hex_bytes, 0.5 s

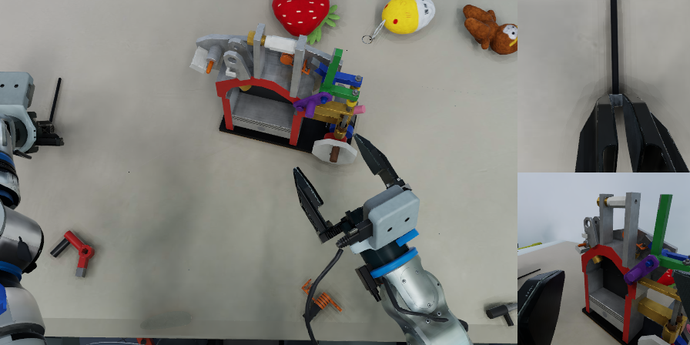R 83 464 196, -48 -12 87, 88 -3 48, 80. L -353 650 330, 0 87 49, 100 0 -1, 8. Camera 663, 0 93 36, 100 0 0

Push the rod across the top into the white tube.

8008008008008008000158AB84665A80486E8B7FFF
